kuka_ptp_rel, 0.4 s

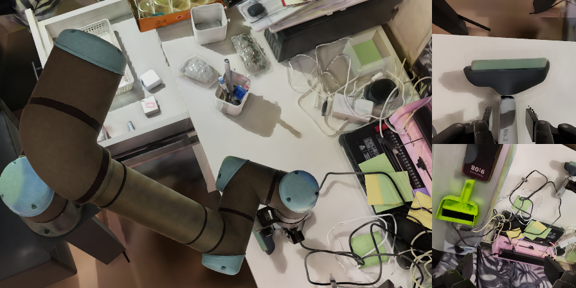R joints 44 -126 110 -95 -70 -41, 378 -368 433, 47 1 -88, 0 100 1, 88. L joints 31 -69 111 -134 -90 -41, 396 -91 47, 0 0 -100, 30 96 0, 45. Camera 115 -175 1371, 21 24 -95, 76 -65 0

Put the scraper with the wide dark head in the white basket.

L: PTP_REL {A1 -0.09, A2 2.00, A3 0.71, A4 -2.57, A5 0.16, A6 -0.03}
L: GRIP(44.5)
